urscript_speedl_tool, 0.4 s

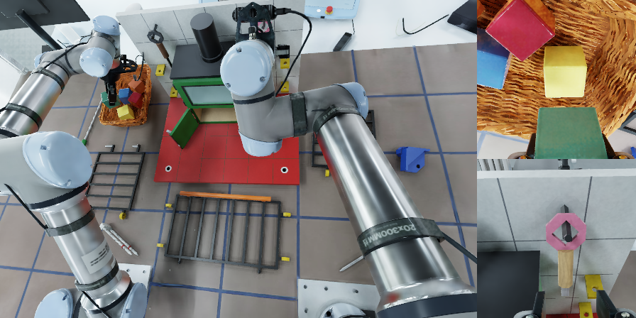R -19 501 512, 7 64 77, 100 -1 -8, 46. L -638 750 613, -49 85 -20, 37 0 -93, 50. Camera 895, -15 91 38, 99 16 0

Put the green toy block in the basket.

speedl(in_tool([0.000, 0.000, 0.000, 0.00, 0.00, 0.00]), a=5) # right
rq_move(122) # right
speedl(in_tool([0.042, 0.000, 0.066, -0.01, 0.00, 0.00]), a=5) # left
rq_move(228) # left
